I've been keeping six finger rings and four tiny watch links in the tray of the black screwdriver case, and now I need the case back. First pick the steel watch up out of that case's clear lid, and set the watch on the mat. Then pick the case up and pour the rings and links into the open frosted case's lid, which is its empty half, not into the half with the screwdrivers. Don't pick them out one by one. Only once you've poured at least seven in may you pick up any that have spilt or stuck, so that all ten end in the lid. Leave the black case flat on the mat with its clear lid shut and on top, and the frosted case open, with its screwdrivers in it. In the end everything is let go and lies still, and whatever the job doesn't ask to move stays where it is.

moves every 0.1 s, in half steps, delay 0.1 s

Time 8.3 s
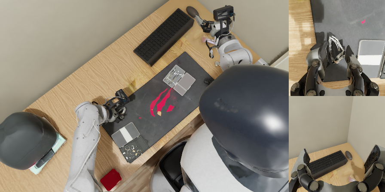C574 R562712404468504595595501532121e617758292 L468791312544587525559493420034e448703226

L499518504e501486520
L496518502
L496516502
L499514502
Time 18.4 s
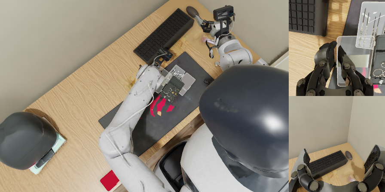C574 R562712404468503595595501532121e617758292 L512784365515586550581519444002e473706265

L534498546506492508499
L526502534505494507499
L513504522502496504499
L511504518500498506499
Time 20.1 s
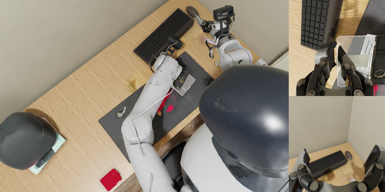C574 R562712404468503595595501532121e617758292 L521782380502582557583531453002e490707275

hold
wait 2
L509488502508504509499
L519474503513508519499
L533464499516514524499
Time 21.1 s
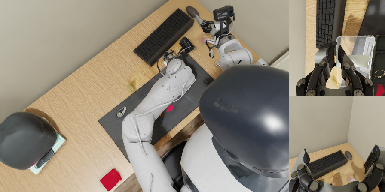C574 R562712404468503595595501532121e617758292 L527774380490571569568556452002e489704276

L539466492519516527499e506498502
L539468489520514526499e504502501
L543474484520514523499
L545476481520516523499
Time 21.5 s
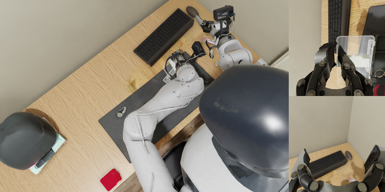C574 R562712404468503595595501532121e617758292 L533767379484557580551575457002e491702277

L543474481522514524499
L542476476522512524499
L543480471522514524499e514512502
L543484469523514525499e513520498
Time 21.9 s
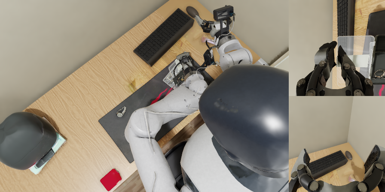C574 R562712404468503595595501532121e617758292 L541761375483540590533588467002e494701278

L542492465520510523499
L544494464521512521499
L543492463523512523499e521524497
L537496463523510525499e518538492
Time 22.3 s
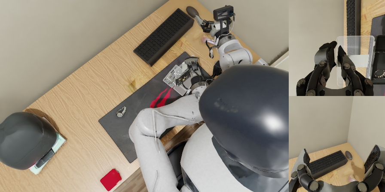C574 R562712404468503595595501532121e617758292 L549758369485521597515597481002e498703279

L540504460521510521499
L540504460522510524499
L537504463523508525499e525542487
L539506465522508527499e520554480
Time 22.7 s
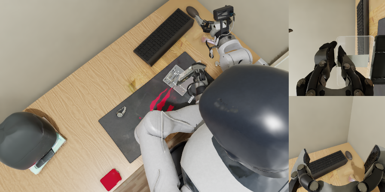C574 R562712404468503595595501532121e617758292 L557757362490501599496600499002e503709278

L529516464517504523499
L518510479511504515499
L520506483509504514499e504536480
L517504483511502515499e501544474
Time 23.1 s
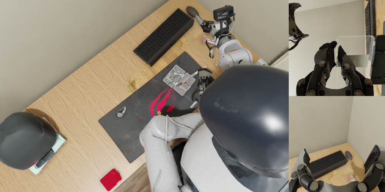C574 R562712404468503595595501532121e617758292 L563757356495487599482598511002e507716275

L511514481509500511499
L509508487508502509499
L507504492505502507499e494528479
L505502494503500505499e491534474
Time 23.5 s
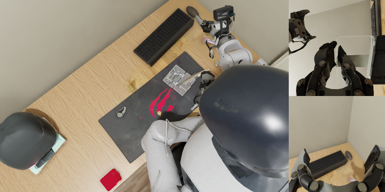C574 R562712404468503595595501532121e617758292 L566758353498480598475595519002e508722271

L498508493502498504499
L504506493505500507499
L507504492506500508499e500526479
L511504491506502508499e500532473
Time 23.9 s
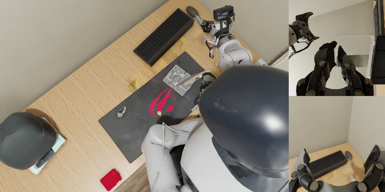C574 R562712404468503595595501532121e617758292 L567758351500476597471593522002e508727268

L498508496
L494504500
Le497508492
Le497508492
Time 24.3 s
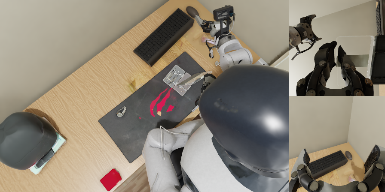C574 R562712404468503595595501532121e617758292 L568759350501475597469592525002e508730265

L494504500
hold
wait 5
L479486503491500492499
L456474504482500481499
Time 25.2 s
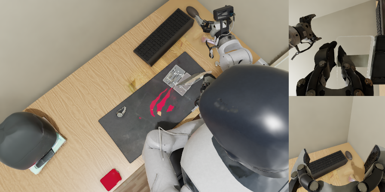C574 R562712404468503595595501532121e617758292 L567759350501476597469592523002e505731264

L438466501478500476499e407496472
L433470495476502476499e403504456
L447482494482500481499
L452490485485500484499
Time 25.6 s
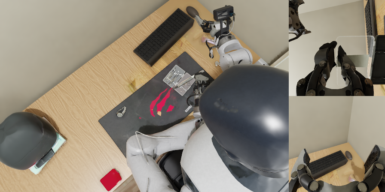C574 R562712404468503595595501532121e617758292 L557755350499491600482598509002e491730260

L446500474479502482499
L446502477481502486499e437500450
L447502475483502486499e442500444
L442512466479502482499
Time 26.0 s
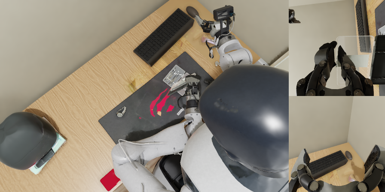C574 R562712404468503595595501532121e617758292 L546755346500506600494600494002e477728252

L442512466479502484499
L444506467482502484499
L441508464480502483499
L441508467481502486499
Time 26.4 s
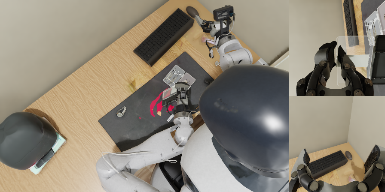C574 R562712404468503595595501532121e617758292 L535759338504522598506597478002e466725241

L441508467481502486499
L440508466479502484499e455470427
L441508470481502486499e462472427
L446516501488500489499
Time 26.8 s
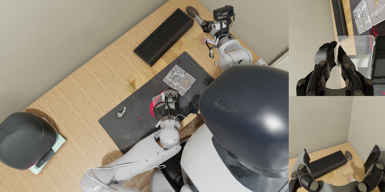C574 R562712404468503595595501532121e617758292 L524762331510536593516592463002e456718230

L448526529492500493499
L454522534
L460522540512498505499
L471528546523500510499
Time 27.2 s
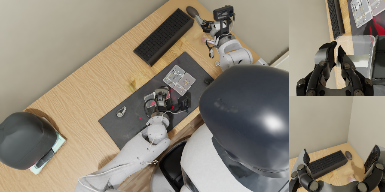C574 R562712404468503595595501532121e617758292 L515766335512538592519590461002e454716226

L482542532525500514499
L493544518525500514499
L500544506522500511499
L502542501519500511499e531542501
